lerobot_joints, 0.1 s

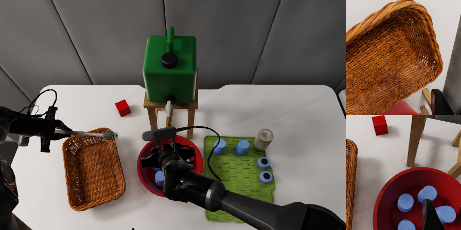R joints 61 99 -70 -46 43 74, 304 29 224, 68 19 -71, 27 -96 -1, 32. L joints 29 103 -74 -36 63 -38, 376 369 163, 29 -40 -87, 94 -3 34, 15. Camera -6 -23 896, 54 4 -84, 5 -100 -2
{"right_j1.pos": 60.5, "right_j2.pos": 99.2, "right_j3.pos": -69.7, "right_j4.pos": -46.4, "right_j5.pos": 43.2, "right_j6.pos": 73.9, "right_grip.pos": 32, "left_j1.pos": 29.3, "left_j2.pos": 102.9, "left_j3.pos": -74.1, "left_j4.pos": -35.9, "left_j5.pos": 62.8, "left_j6.pos": -37.9, "left_grip.pos": 15}

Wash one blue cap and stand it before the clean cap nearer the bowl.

{"right_j1.pos": 59.7, "right_j2.pos": 103.6, "right_j3.pos": -70.2, "right_j4.pos": -41.3, "right_j5.pos": 42.2, "right_j6.pos": 72.1, "right_grip.pos": 32, "left_j1.pos": 29.5, "left_j2.pos": 102.5, "left_j3.pos": -74.1, "left_j4.pos": -35.7, "left_j5.pos": 63.1, "left_j6.pos": -37.8, "left_grip.pos": 0}
